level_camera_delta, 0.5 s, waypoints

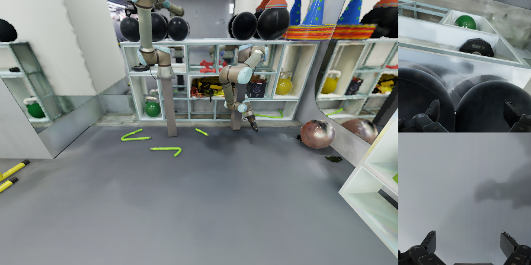R 558 858 1363, 35 84 -41, 8 41 91, 88. L -591 -75 1835, -9 87 48, -99 -1 -17, 88. Camera 971, 0 54 84, 100 1 0

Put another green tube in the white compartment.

R227570484529549532499
